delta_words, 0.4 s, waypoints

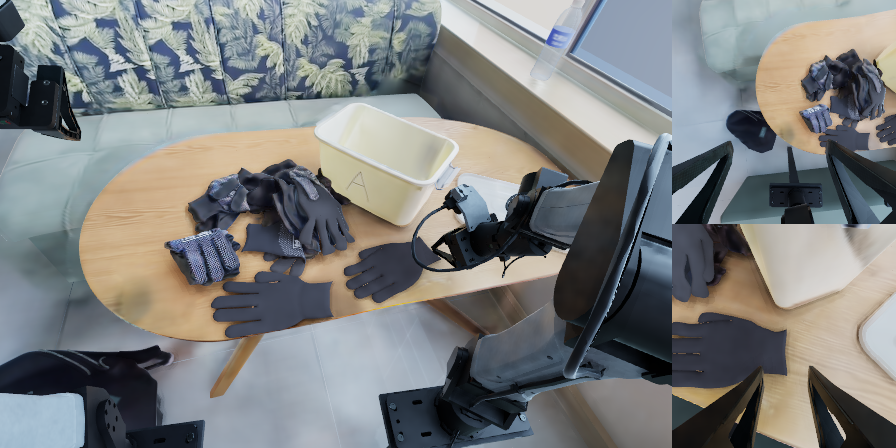R 255 489 411, -33 78 53, 84 -2 55, 48. L -323 225 317, -9 87 48, 99 2 16, 98. Camera 544, 6 74 67, 100 -8 0

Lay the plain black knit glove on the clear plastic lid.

R left 10 down 46 away 15 tipnear 1 cw 1 tipleft 2 open 1 L right 0
